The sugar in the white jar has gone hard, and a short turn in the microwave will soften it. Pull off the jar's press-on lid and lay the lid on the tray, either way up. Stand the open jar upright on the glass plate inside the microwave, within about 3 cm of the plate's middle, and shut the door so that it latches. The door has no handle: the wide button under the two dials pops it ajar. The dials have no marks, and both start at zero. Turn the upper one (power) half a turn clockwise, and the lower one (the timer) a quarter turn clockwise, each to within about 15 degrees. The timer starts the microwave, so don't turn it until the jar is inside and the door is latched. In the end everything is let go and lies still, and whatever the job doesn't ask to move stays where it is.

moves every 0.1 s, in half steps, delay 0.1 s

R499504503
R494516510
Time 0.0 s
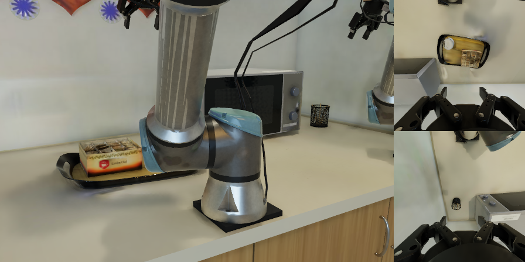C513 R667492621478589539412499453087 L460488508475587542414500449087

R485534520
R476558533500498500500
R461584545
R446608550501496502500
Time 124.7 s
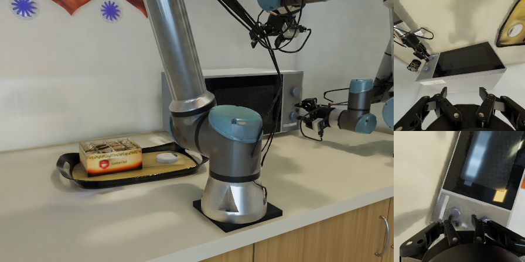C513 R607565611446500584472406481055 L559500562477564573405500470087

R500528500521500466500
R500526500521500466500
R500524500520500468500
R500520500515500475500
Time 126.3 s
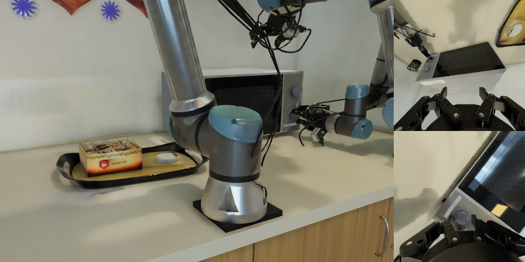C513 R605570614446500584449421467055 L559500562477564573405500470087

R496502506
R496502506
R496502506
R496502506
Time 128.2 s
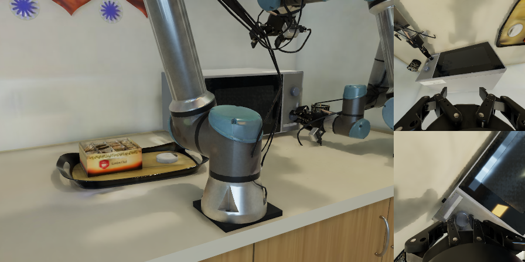C513 R604570616446500584449421467040 L559500562477564573405500470087

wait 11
R500500500491500513500
R500500500483500526500
R500500500462500560500
R500500500444500588500
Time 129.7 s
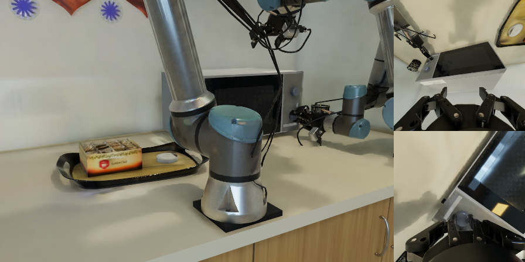C513 R604570616446500584454416470040 L559500562477564573405500470087

R500500500428500611500
R500500500418500627500
R500500500414500636500
R500500500411500639500
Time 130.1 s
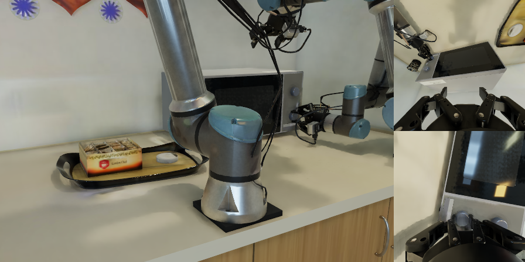C513 R604570616446500584491401494040 L559500562477564573405500470087

R500500500410500642500
R500500500408500643500
R500500500427500616500
R500500500442500589500
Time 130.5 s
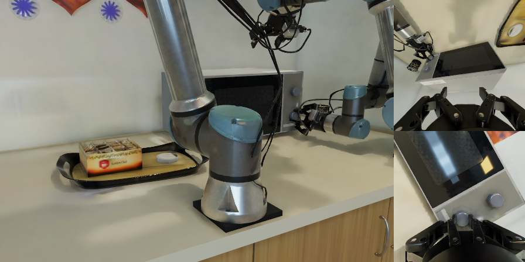C513 R604571616446500584546416530040 L559500562477564573405500470087

R500500500463500557511
R500498500478500533511
R500498500488500517511
R500498500495500509511
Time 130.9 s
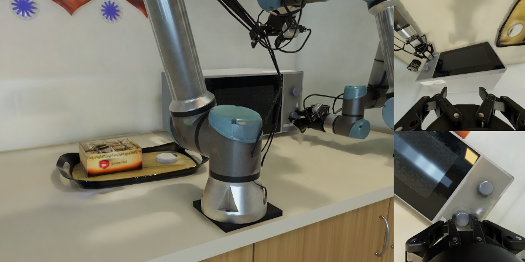C513 R604571616446500584568441544048 L559500562477564573405500470087

hold
hold
hold
hold
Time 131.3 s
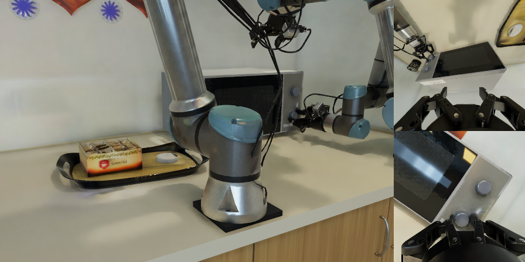C513 R604570616446500584569443544051 L559500562477564573405500470087

hold
hold
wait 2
R506502490504500494505
R513500481506500489505
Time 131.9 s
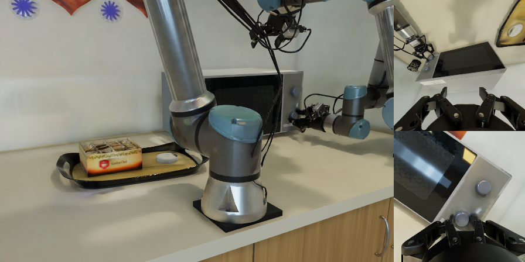C513 R604570616446500584569443544051 L559500562477564573405500470087

R519500471508500485505
R522470457506500475505
R524444442504498465500
R519404432498498454500
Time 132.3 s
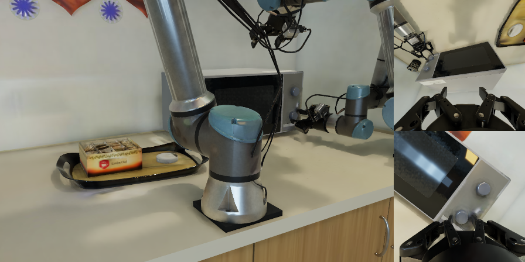C513 R607569612446502584564436542055 L559500562477564573405500470087

R515374424492496446500
R511392439492496455500
R508418456494498468500
R506446471495498480500
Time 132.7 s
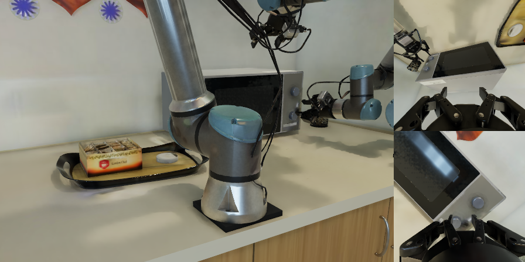C513 R608557605447514583550426545055 L559500562477564573405500470087

R503470483498498490500
R501484493
R501490497
R500494500
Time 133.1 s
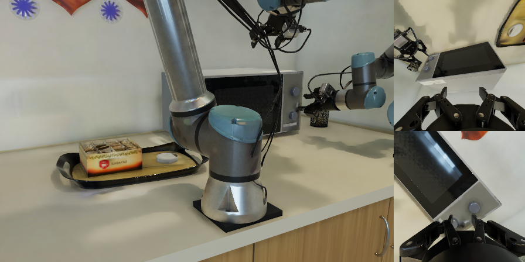C513 R609554602447518583547425546055 L559500562477564573405500470087

R498494501
hold
hold
hold
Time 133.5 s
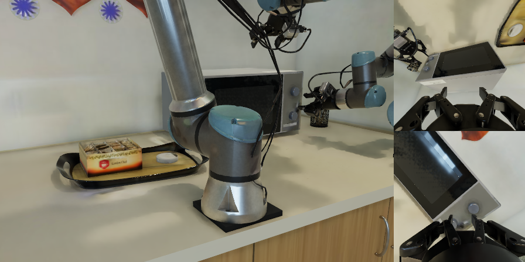C513 R609553603447518583547425546055 L559500562477564573405500470087

hold
hold
hold
hold
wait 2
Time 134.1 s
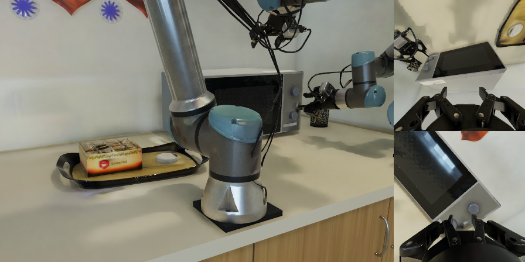C513 R608553603447517583547425546055 L559500562477564573405500470087

hold
hold
hold
hold
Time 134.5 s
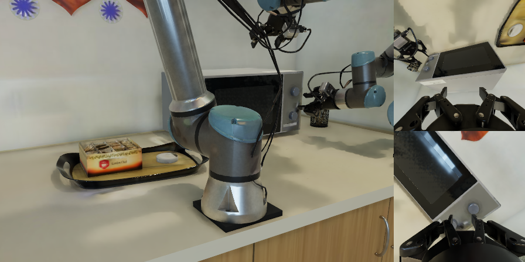C513 R608553603447517583547425546055 L559500562477564573405500470087

hold
hold
hold
hold
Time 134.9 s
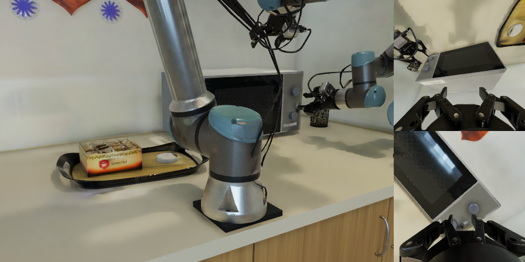C513 R608553603447517583547425546055 L559500562477564573405500470087

done
